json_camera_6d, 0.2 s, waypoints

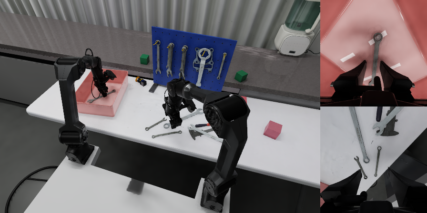R 52 64 861, -4 64 77, 33 73 -60, 70. L -347 -83 1117, 0 69 73, 59 59 -56, 37. Camera 765, 0 -70 -72
{"right": {"position": [0.052, 0.064, 0.861], "rotation": [0.944, -0.224, 0.241, 0.326, 0.733, -0.597], "gripper": 0.070}, "left": {"position": [-0.347, -0.083, 1.117], "rotation": [0.807, -0.432, 0.403, 0.591, 0.585, -0.556], "gripper": 0.037}}

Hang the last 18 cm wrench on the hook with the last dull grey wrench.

{"right": {"position": [0.030, 0.077, 0.863], "rotation": [0.977, -0.146, 0.157, 0.214, 0.702, -0.680], "gripper": 0.070}, "left": {"position": [-0.345, -0.075, 1.118], "rotation": [0.810, -0.422, 0.406, 0.586, 0.577, -0.569], "gripper": 0.035}}
